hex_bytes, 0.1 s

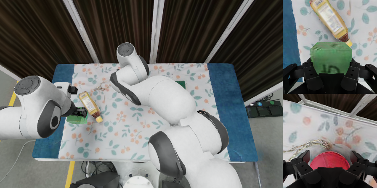R -95 830 485, -5 98 21, 97 0 22, 85. L -324 699 186, 0 100 0, 100 0 -2, 59. Camera 864, -2 92 39, 100 3 0

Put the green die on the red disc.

7F87FF81F800800800001800800800800800800C76
